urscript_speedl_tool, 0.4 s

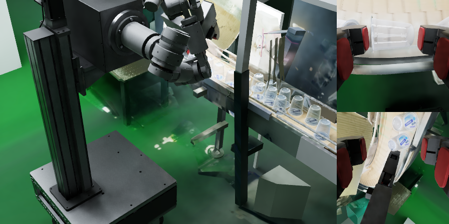R 189 919 1749, 23 77 60, -45 63 -64, 106. L 143 1074 1948, 43 87 24, 51 -1 -86, 99. Base. Head 0 41. Camera 1121, 0 59 80, 100 0 0

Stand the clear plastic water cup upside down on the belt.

speedl(in_tool([0.000, 0.000, 0.000, 0.00, 0.00, 0.00]), a=5) # right
rq_move(0) # right
speedl(in_tool([0.007, -0.003, 0.025, 0.00, 0.01, 0.01]), a=5) # left
rq_move(103) # left
set_base([0.000, 0.000, 0.000])
set_head([0.00, 0.00])
